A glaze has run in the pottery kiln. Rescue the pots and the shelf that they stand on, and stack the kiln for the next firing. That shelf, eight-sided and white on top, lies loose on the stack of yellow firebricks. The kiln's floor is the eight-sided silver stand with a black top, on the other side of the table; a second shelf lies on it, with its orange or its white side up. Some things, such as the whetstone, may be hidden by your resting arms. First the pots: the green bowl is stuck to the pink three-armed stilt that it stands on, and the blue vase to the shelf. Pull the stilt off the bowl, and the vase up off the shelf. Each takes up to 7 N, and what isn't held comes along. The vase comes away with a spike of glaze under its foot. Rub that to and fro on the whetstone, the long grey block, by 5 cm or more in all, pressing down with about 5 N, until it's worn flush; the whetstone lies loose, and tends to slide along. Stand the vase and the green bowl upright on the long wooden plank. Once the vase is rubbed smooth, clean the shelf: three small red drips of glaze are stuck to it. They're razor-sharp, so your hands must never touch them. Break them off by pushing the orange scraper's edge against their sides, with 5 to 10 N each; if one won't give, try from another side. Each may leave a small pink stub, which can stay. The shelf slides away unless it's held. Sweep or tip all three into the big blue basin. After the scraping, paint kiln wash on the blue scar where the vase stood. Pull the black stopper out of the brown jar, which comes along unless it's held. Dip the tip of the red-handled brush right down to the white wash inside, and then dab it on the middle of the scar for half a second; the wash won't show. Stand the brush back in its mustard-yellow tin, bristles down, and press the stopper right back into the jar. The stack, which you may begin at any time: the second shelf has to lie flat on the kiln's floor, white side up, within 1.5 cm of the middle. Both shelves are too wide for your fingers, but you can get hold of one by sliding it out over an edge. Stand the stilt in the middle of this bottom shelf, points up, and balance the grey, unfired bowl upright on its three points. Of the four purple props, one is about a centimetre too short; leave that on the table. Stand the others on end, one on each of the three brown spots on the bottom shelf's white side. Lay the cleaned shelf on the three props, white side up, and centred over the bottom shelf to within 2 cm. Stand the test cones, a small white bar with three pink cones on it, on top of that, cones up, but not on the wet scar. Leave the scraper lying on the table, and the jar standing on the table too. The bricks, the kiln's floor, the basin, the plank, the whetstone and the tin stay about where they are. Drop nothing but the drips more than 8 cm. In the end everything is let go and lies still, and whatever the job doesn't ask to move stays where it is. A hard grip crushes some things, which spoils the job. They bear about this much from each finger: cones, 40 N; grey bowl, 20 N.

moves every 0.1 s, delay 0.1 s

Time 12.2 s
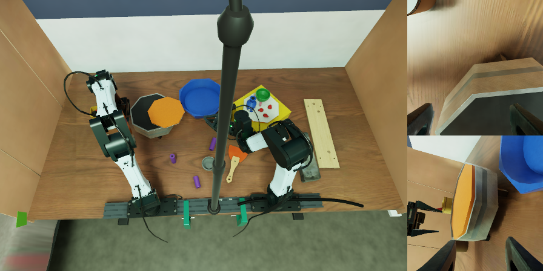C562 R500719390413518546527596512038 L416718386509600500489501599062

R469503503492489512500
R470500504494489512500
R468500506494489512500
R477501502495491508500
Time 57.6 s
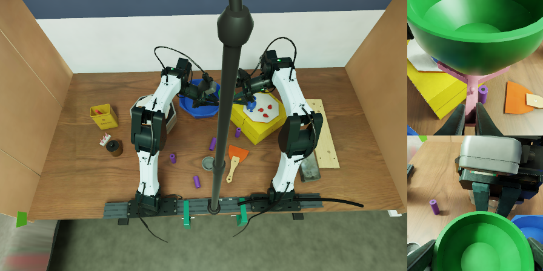C562 R525678390411545496497501600066 L513695392588546491489503401008

R535501503501508501490 L467510501498491501493
R532505503501507501490 L469511499498491500493
R534507503500508501490 L468513498498491500493
R540508505500510501490 L462514499497489500493
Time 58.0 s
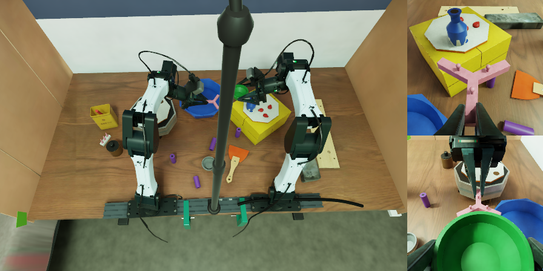C562 R538678392411545507508500600066 L501696394589546502500503400008

R529505503500507501490 L473510499497492500493
R527507502500506501490 L475510498497493500493
R530510503500507501490 L472511497498493500493
R537513505500509501490 L464513498498490500493
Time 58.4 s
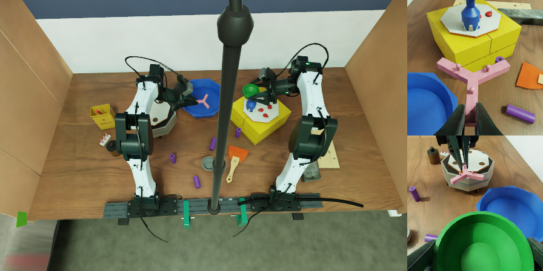C562 R549680394412545516518500598066 L491698395588547510510502401008

R529510504500507501490 L473510498499493500493
R527513504499507502490 L475510498499493500493
R530517505498507502490 L474511497499493500493
R537521507498509502490 L466513498498491499493
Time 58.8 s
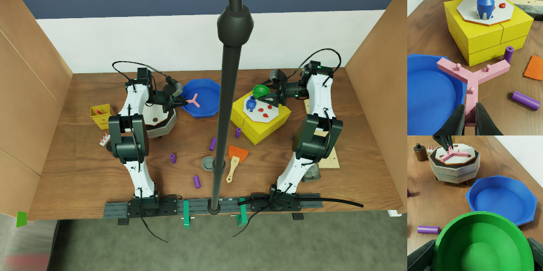C562 R559683396414545525528501596066 L481699396586547519520502402008

R530519507498507502490 L473512498498493499493
R529524508497507502490 L474512498499493499493
R532528509497508503490 L472513498499492499493
R539532510496510503490 L466514498498491499493
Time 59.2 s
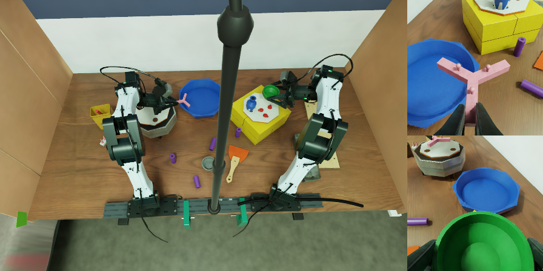C562 R570686398417545534537498593066 L470701398584547527530503405008

R530527507495508504490 L475511497498493499493
R529527507495507504490 L476514497498493499493
R531528507496508504490 L474519497497493498493
R539531508496511504490 L467522499497491498493
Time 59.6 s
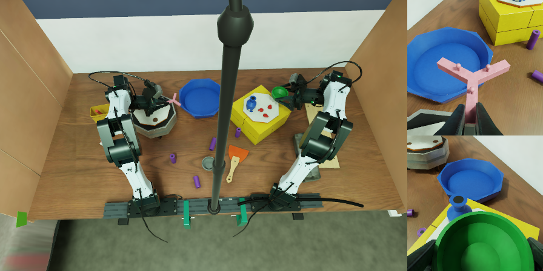C562 R581691400421544542546498589066 L459703398581547536539503408008

R528527505495508504490 L476520498497493498493
R526527504494508505490 L478524498496493497493
R530530506495509505490 L476527498495493497493
R536535507494511505490 L469529499494491497493
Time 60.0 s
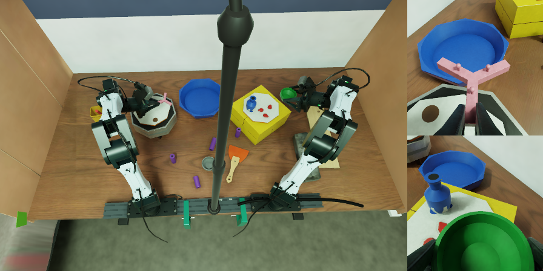C562 R591695402426544551555496584066 L449705400576547544547506412008

R527531503493509506490 L478528498494493496493
R525531503493508506490 L480530499495493496493
R529533504494509506490 L478531499495492496493
R536538505494511506490 L471533499494490496493
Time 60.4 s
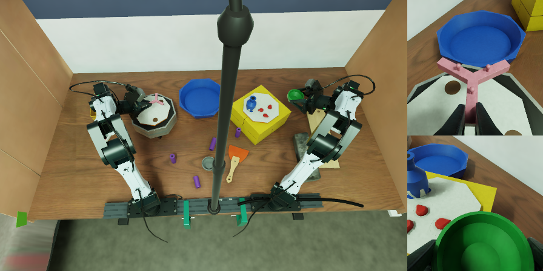C562 R601701405431544558563495578066 L440708401572547552554509416008

R526533501493509507490 L480530497493492495493
R524533501493508507490 L493525495492496495493
R527535503494508506490 L502522494492498495493
R534541504494510506490 L503520495493499495493
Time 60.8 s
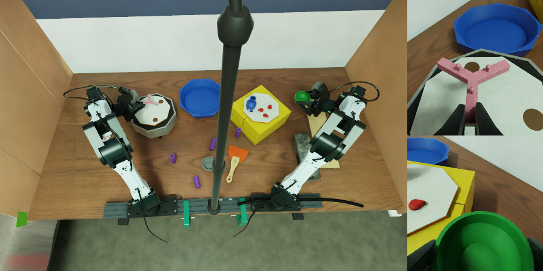C562 R611706406437543564570496571066 L434710402569547556559509420008

R525536501494508506490 L504520495493499495493
R525533502494505506490 L504521495493499495493
R528533505496503504490 L503517496494499496493
R538534509498502502490 L502509498497500498493
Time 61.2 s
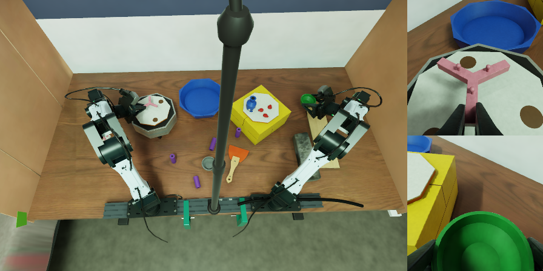C562 R620714408440543568575500566066 L435715401570547554560502420008

R529525506 L501502499
R528525506
R528529507
R531535507
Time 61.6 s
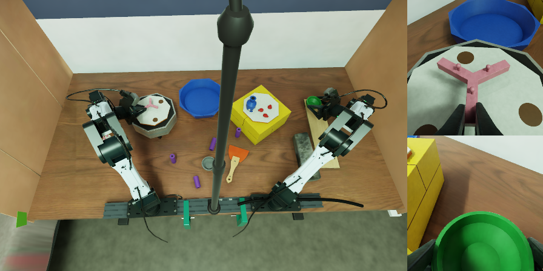C562 R630719410441543568576500565066 L435715400570547554560501420008

R524532503
R520528503
R517522504
R516523504
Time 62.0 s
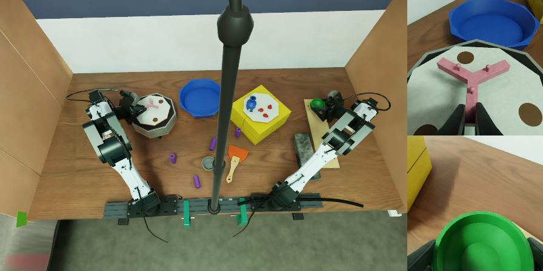C562 R637726412441544568576500565066 L435715400570547554560501420008

R514524502
R512523501
R510521500
R509519500
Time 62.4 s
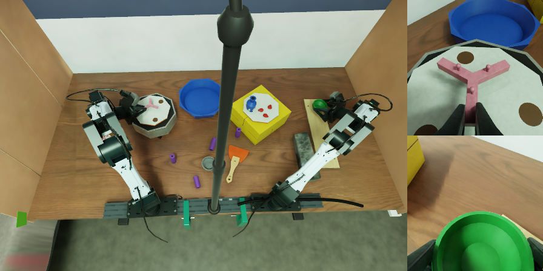C562 R640729413441544568576499565066 L435716400570547554560502420008

R509519500
R509520500
R508520500
R506518499
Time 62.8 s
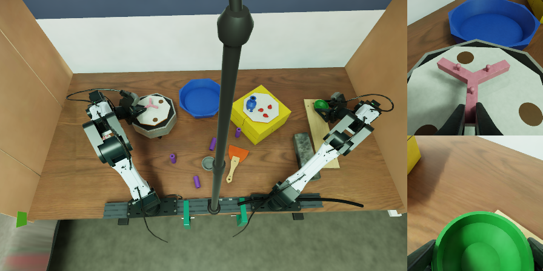C562 R643731413442544568576499565066 L435716400570547554560502420008

R503516499
R502514499
R502514499
R502514499
R502514498
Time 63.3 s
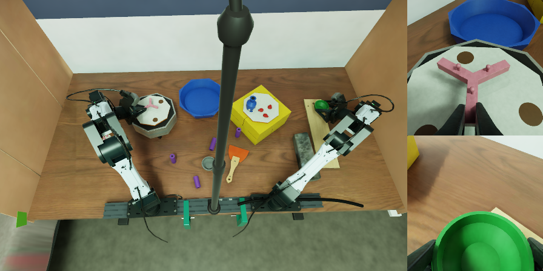C562 R643732413442544568575498566066 L435716400570547554560502420008

R501513498
R501508499
R500501500
R500498501
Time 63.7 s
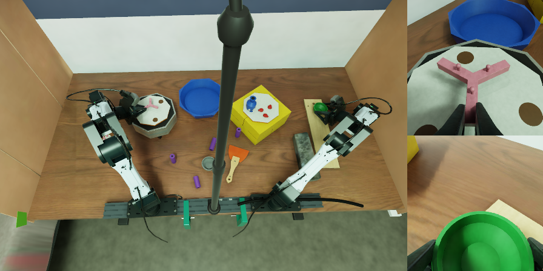C562 R643736413440543568575501566066 L435716400570547554560502420008

hold
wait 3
R499503501 L501506500
R499506501 L501510499500500498493
R498509501 L501512499
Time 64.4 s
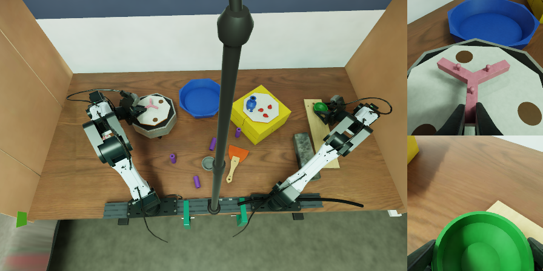C562 R643735413441543568575500566066 L435717400570547553560501420008

R498510501499499501490 L500510501
R496512500 L499507501
R497513500 L499505502
R497511500 L499504502
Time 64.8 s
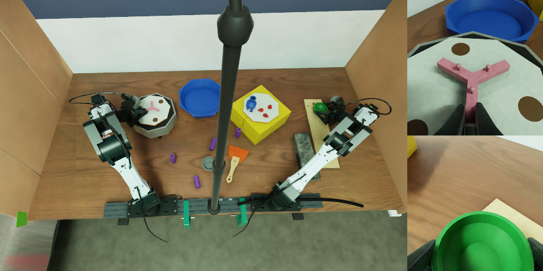C562 R644737413440543568575500566066 L436720399571546553560500420008

R497510500 L499505502
R497509500 L499504502
R497510500 L499504502
R497510500 L499503502
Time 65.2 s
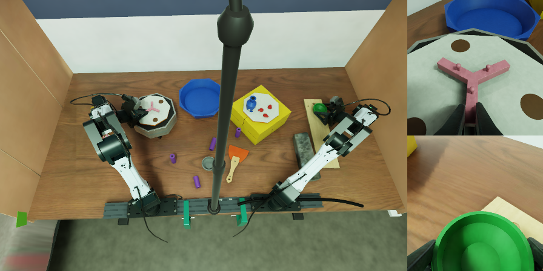C562 R644738413440543568575500566066 L436721400571546553560500420008

R497510500 L499503502
R497509500 L499503501
R497509500 L499503502
R497509500 L499502502
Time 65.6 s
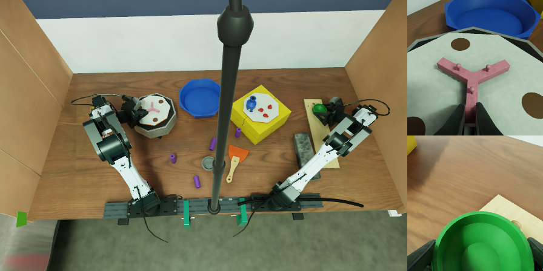C562 R644739413440543568575500566066 L436722400571546553560500420008

R497509500 L499502501
R497509500 L499502501
R497508500 L499502501
R497507500 L499502501
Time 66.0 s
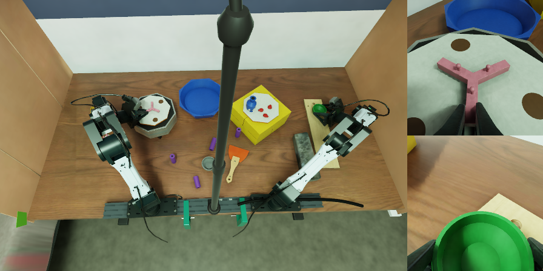C562 R644740413440543568575501566066 L436722400571546553560501420008

R497506500 L499502501
R498505499 L499502500
R498504498 L499502500
R498504498 L499502500
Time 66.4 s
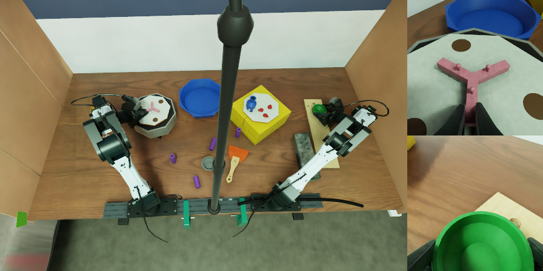C562 R644740413440543568575500566066 L436722400571545553560501420008

R498503498 L499502500
R498502499 L499502500
L499502500
L499502500
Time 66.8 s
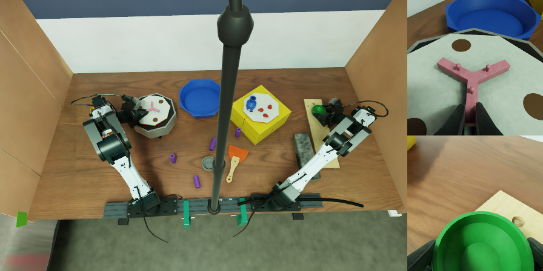C562 R643741413440543568575501566066 L436722400571545553560500420008

L499502500
L499502500
R500500500500500500527 L499502500499499500533
R500500500500500500527 L499502500499499500533
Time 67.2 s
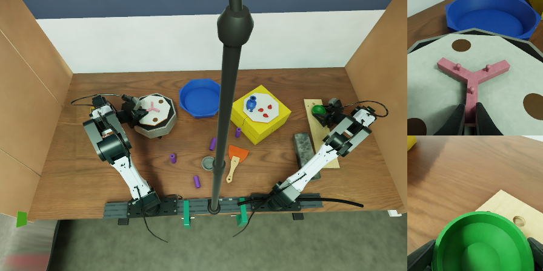C562 R643741413440543568575501566073 L436722400571545554560500420018

R500500500500500500518 L499502500499499501521
L500502499
L500502499
L500502499
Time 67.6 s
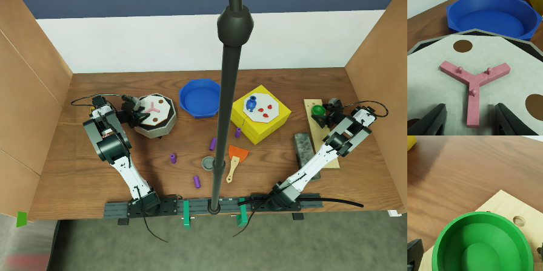C562 R643741413440543568575501566091 L435722400571545554560501420039

L500502498
L500502498
hold
hold
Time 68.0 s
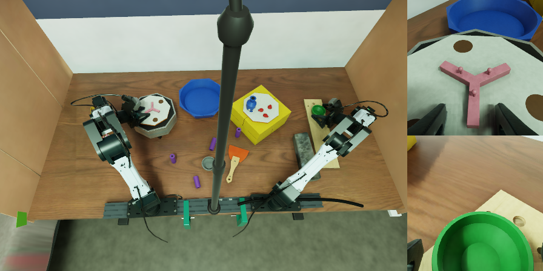C562 R643741413440543568575501566091 L435722400571544554560501420039

R505490497501501499500 L496487500500500502500
R510480495502501498500 L492474501502499503500
R512483490501500498500 L484465498504499504500
R517486487502500497500 L476457496507500505500
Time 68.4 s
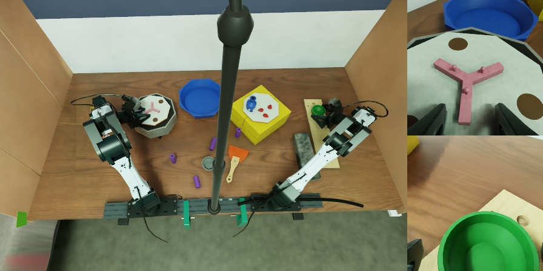C562 R643739411438542566575505566091 L436721397571548551561493421039

R521491486504500495500 L490457496510501505500
R519499484503500496500 L509459499514504505500
R513500490503499496500 L528458496513504503500
R509498497503499495500 L538460492510503500500
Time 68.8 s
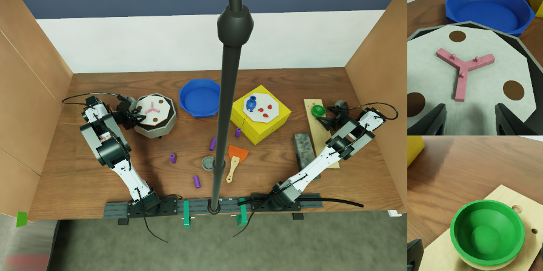C562 R648738406439542567576506565091 L435716393568552551562496422039

R506496501503499495500 L530465495508502498500
R504496502502499496500 L531468495506501497500
R504496502502499496500 L535473494506500497500
R504496502501499497500 L543473490505500497500
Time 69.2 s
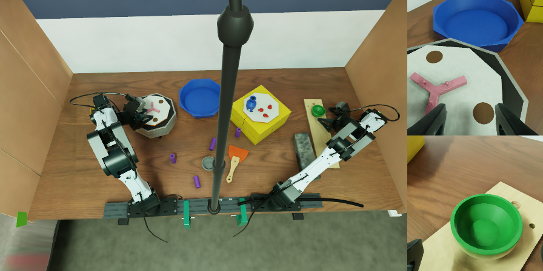C562 R648738406439542568575502566091 L445713390567552553562500421039

R503498501 L545474489504500496506
L545479489503500496506
R500502500 L545484489501500495500
L545487490501499495500
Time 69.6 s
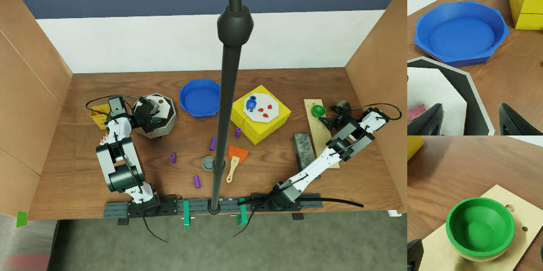C562 R649737406440542568575501566091 L459711386566552554562502422045

L544489491501499496500
L544491491500499496500
L543494492500499496505
L542496493501498496505
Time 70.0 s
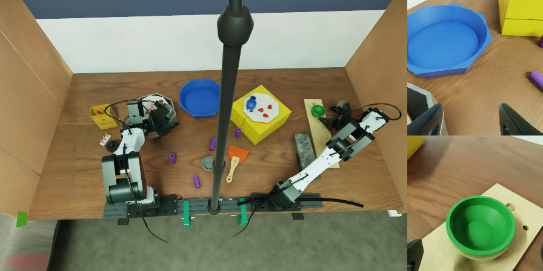C562 R649737406440543567575501566091 L473713383566552554563502422047

L541497493500498496500
L540500494499498497500
L539503496499498498500
L538505497
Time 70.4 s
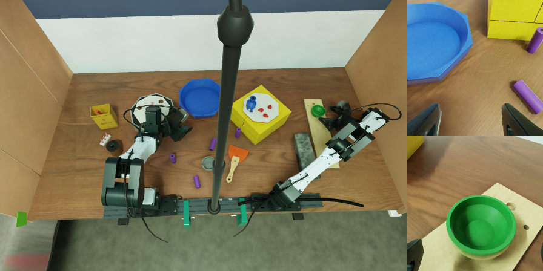C562 R649737406440543567575501566091 L487718379565553554564501423049

L527503499499498498500
L528505499
L534504499
L542505497501500499500
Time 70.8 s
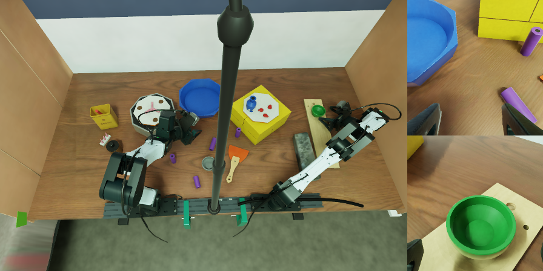C562 R649737406440543567575501566091 L497722378564554555565500424049

L543505499500499499506
L543501503502498498506
L543497506503498497500
L545496507503498497500
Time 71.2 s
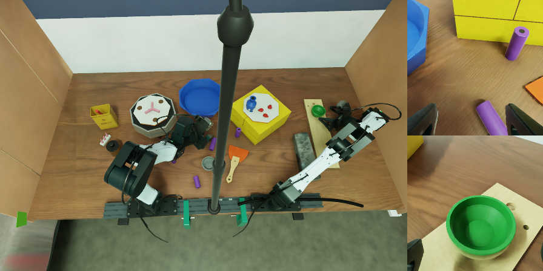C562 R649737406440543567575501566091 L510729375562556554566500425055

L546494509503498497500
L546489512505498496500
L536483513505498495500
L533482512505499495500
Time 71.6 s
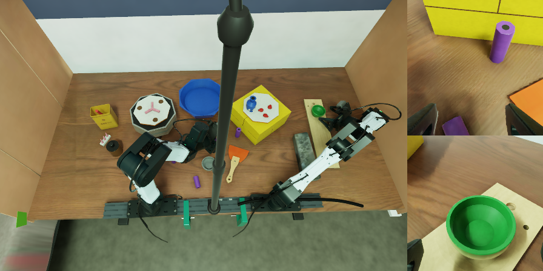C562 R649737406440543567575501566091 L520735373559559555568500426055

L532481512505500494500
L534482511505501494500
L531482510505502494500
L529481510505502494500
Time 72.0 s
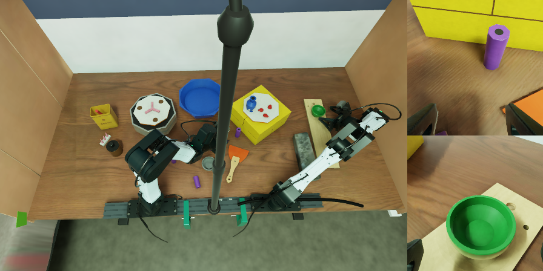C562 R649737406440543567575501566091 L525737374557559556570501428055

L528479510505502494500
L528479509504503494500
L527478509504503494500
L527479509504503494500
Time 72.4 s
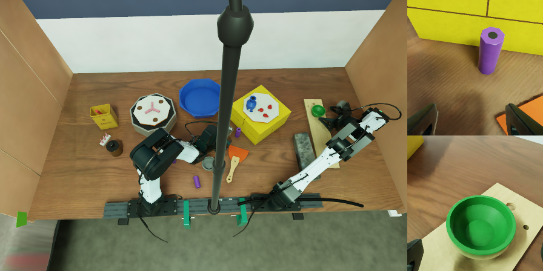C562 R649737406440543567575501566091 L528737374557559557570501429055

L526480508504503495500
L523480507504504495500
L521479507504504494500
L520479507504504494500
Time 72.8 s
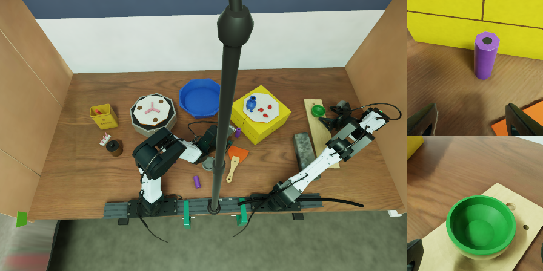C562 R649737406440543567575501566091 L529738374556559558571501429055

L520479507504504494500
L520479507504504495500
L520478507504504494500
L516481506504504495500
